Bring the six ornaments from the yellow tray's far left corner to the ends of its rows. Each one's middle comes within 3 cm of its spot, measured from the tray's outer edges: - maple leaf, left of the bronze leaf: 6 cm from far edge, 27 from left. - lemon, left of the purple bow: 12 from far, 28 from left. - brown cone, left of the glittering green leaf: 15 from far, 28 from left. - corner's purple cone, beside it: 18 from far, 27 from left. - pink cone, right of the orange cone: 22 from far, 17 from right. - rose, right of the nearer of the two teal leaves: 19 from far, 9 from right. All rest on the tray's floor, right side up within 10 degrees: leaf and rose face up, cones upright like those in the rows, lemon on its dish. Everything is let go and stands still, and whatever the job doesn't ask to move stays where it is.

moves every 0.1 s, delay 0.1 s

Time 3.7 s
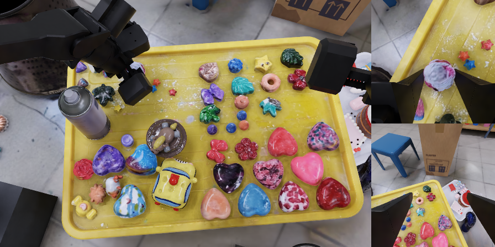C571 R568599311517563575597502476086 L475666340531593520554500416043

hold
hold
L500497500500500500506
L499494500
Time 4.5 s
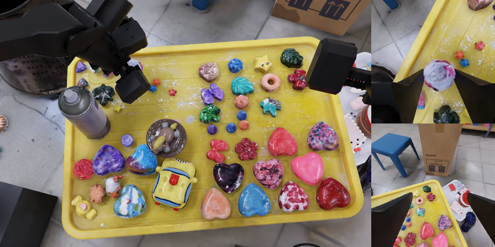C571 R568599311517563575597502476086 L474660339531593520554500416043

L499494500
hold
hold
hold
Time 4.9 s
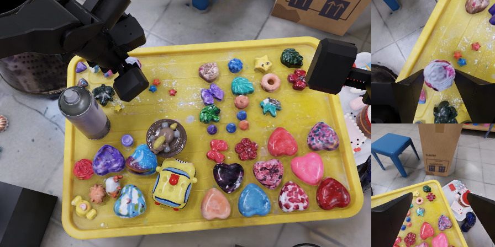C571 R568599311517563575597502476086 L474659339531593520554500416043

hold
R495501498502501504478 L503496498499499498500
R491503496503502507478 L507491496499497497500
R480505491507505516491 L514482489498493493500
R471508487510508524509 L521474483498491489500
R462510481511509534500 L527467475497490483500
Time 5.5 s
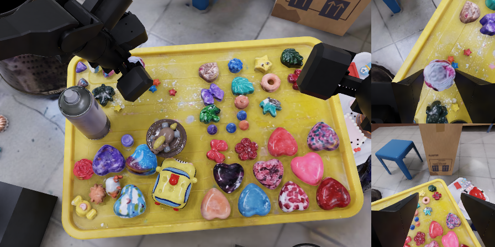C571 R561601308511559580593523471063 L478652335537590521561494421043

R457511477511508539500 L530463470497490479500
R455511475509507542500 L531461467497493476500
R455512475507505543500 L531462467498496475500
R456512475503502544500 L528465465500500473500
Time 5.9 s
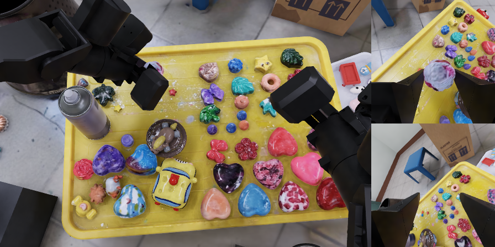C571 R544605298490548587562572467063 L491637323561575524563472428043

R455512475500500544500 L525467464501501471500
R455511474496498544500 L519471461500503469500
R455511474494496544500 L514473460499505468500
R455512475490493543500 L507478459498506467500
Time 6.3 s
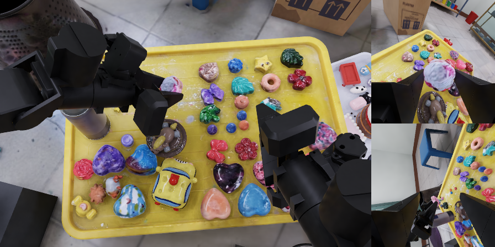C571 R526610288464536586510593465063 L500625308587543522544449426043

R453512476487491542500 L502481458498507467500
R456511484487490534500 L497486462497507471500
R458511493488489527500 L495489468497508476500
R471508502493492515500 L496494479498506484500
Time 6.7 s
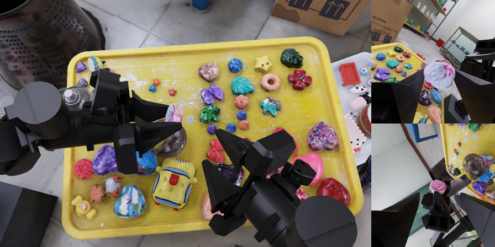C571 R508614282439524575471582450063 L501619293599505513513435425043

R481505506497495506500 L497497486499504490500
R492504505 L498500493500502496500
R498500501 L499500498
hold
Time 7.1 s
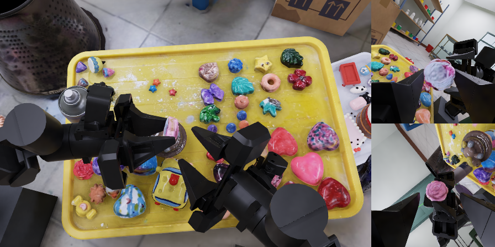C571 R503616284434524571469578445063 L500618289600496509505434425043

hold
hold
hold
R496500504
R491500507500498500500
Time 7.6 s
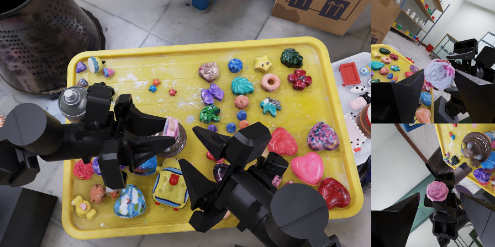C571 R503616284434524571469578445063 L500618289600497509505434425043

R486501511501497501500
R484501513501496501500
R486502510500497500500
R490501509501498500500
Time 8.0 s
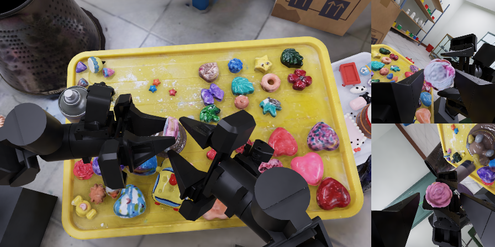C571 R497616288431523568471578444063 L500618289599497509505434425043

R493501506
R495501505
R497501502
hold
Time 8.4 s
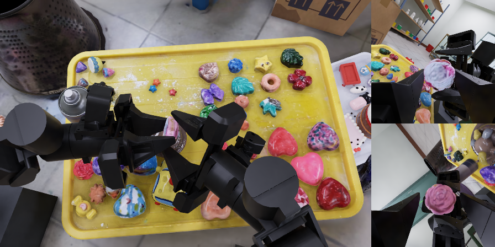C571 R495617290430522568471578445063 L500618289599496509505434425043

R500500500500500500475
R500500500500499500475
R500500500500500500487
hold
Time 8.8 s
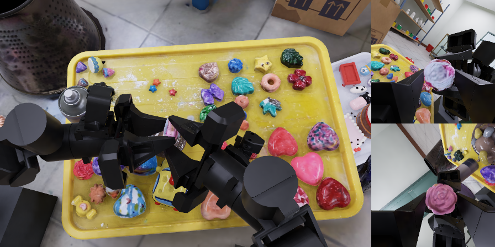C571 R495617290430522568471578445043 L500618289600497509505434425043

hold
hold
R500501500500499500506
hold
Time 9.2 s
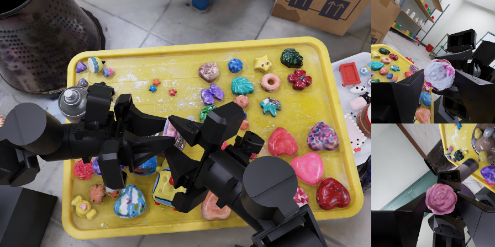C571 R495617290430522568471578445043 L500618289600497509505434425043

hold
hold
hold
L501500500500500499519
